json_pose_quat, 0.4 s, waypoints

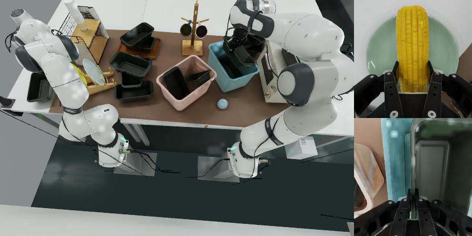R 512 -279 236, -4 7 -100, 43 -90 -8, 8. L 573 929 51, 14 10 -99, 57 -82 0, 48. Camera -272 -10 951, 41 3 -91, 8 -100 1
{"right": {"position": [0.512, -0.279, 0.236], "rotation": [0.041, -0.974, -0.223, 0.011], "gripper": 0.008}, "left": {"position": [0.573, 0.929, 0.051], "rotation": [0.026, -0.951, -0.297, -0.079], "gripper": 0.048}}

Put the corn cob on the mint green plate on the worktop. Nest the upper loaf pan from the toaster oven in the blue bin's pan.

{"right": {"position": [0.513, -0.276, 0.161], "rotation": [0.040, -0.974, -0.222, 0.014], "gripper": 0.000}, "left": {"position": [0.569, 0.927, 0.038], "rotation": [0.027, -0.951, -0.297, -0.080], "gripper": 0.070}}
